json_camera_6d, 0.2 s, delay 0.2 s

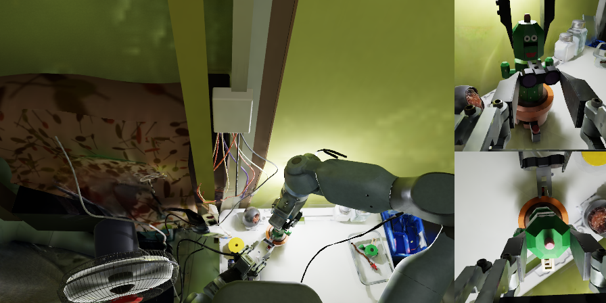R 172 236 1193, -8 59 80, -82 -50 29, 39. L 129 295 1176, 71 -52 48, 70 62 -35, 38. Camera 1300, 0 -49 -87
{"right": {"position": [0.172, 0.236, 1.193], "rotation": [-0.571, 0.633, -0.523, -0.817, -0.500, 0.286], "gripper": 0.039}, "left": {"position": [0.129, 0.295, 1.176], "rotation": [0.117, -0.584, -0.803, 0.699, 0.623, -0.351], "gripper": 0.038}}

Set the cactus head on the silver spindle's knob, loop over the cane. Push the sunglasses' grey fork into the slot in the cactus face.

{"right": {"position": [0.173, 0.240, 1.202], "rotation": [-0.574, 0.633, -0.520, -0.815, -0.502, 0.288], "gripper": 0.000}, "left": {"position": [0.129, 0.295, 1.176], "rotation": [0.118, -0.585, -0.803, 0.698, 0.623, -0.351], "gripper": 0.000}}
